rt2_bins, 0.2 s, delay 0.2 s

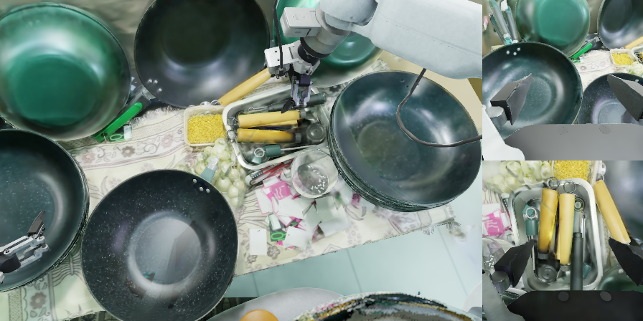R 564 -203 138, 5 34 -94, 99 -14 0, 92. L 418 327 291, 79 -23 -57, -28 -96 0, 92. Camera 140 34 939, 35 -12 -93, -33 -94 0

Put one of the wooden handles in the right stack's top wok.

0 130 135 103 112 140 127 136 128 128 128 128 128 128 0
